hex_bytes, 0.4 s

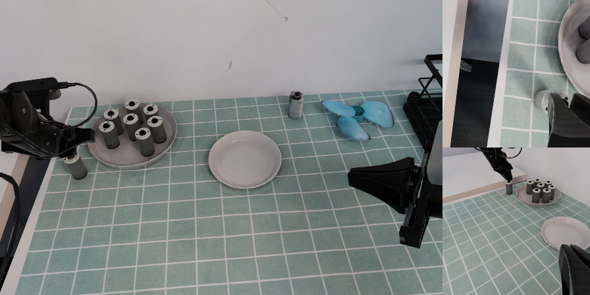R 154 373 281, -82 32 48, 51 1 86, 0. L -309 489 455, -6 87 50, 99 0 13, 11. Camera 566, -4 74 67, 100 5 0

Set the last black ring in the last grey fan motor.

800800800800800800FFF7D5801849800800800F26
